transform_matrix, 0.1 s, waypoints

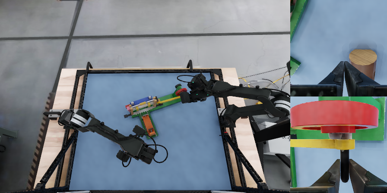R 112 -215 82, 8 54 -84, 29 -81 -51, 10. L -123 98 73, 34 10 -94, -80 55 -23, 0. Camera -301 10 1031, 42 1 -91, 0 -100 -1
right matrix: 0.955 0.285 0.076 0.112 0.199 -0.815 0.545 -0.215 0.217 -0.505 -0.835 0.082; gripper: 0.010
left matrix: -0.491 -0.803 0.338 -0.123 -0.829 0.550 0.102 0.098 -0.268 -0.231 -0.936 0.073; gripper: 0.000

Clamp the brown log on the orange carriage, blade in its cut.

right matrix: 0.951 0.298 0.075 0.112 0.210 -0.808 0.550 -0.215 0.224 -0.508 -0.832 0.082; gripper: 0.004
left matrix: -0.404 -0.867 0.292 -0.140 -0.878 0.457 0.141 0.120 -0.256 -0.199 -0.946 0.075
